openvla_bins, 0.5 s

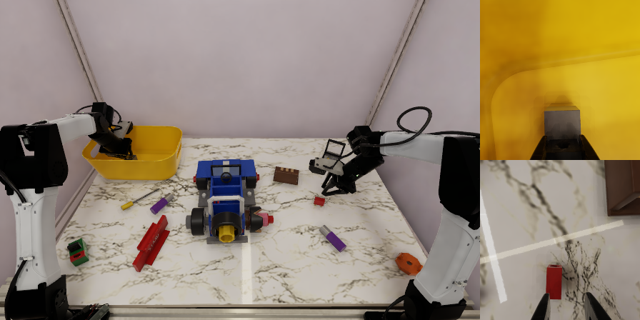R 282 96 778, -49 57 66, 25 -63 73, 27. L -440 -20 923, 6 38 92, 99 8 -10, 26. Camera 647, 1 -76 -65

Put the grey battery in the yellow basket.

128 128 128 128 128 128 73 128 131 131 128 129 127 0
